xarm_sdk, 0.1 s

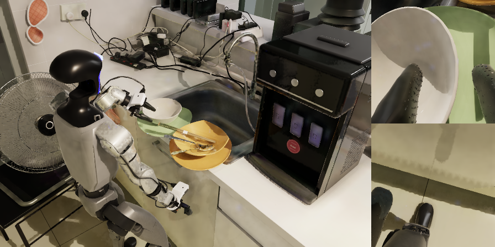R 249 -186 -275, 56 -2 -83, 7 -99 7, 77. L 301 23 88, 59 -57 -57, -81 -35 -47, 39. Camera -443 -793 784, 63 54 -56, 65 -76 0
right.set_servo_cartesian([249.4, -185.9, -274.9, 175.0, -33.4, 6.8])
right.set_gripper_position(844)
left.set_servo_cartesian([301.2, 22.7, 87.8, -140.5, -41.8, -95.2])
left.set_gripper_position(428)

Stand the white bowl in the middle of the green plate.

left.set_servo_cartesian([285.2, 35.9, 123.7, -130.9, -46.2, -104.3])
left.set_gripper_position(437)
